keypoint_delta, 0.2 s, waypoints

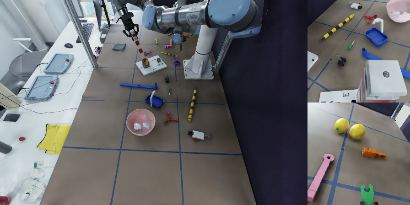R 260 926 1418, 24 61 76, 94 -35 -1, 16. L -159 696 1121, 39 78 -48, -87 15 -47, 34. Camera 1016, -1 82 58, 100 2 0

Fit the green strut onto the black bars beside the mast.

R433449454524514479486515493 L500500500496501497504500502
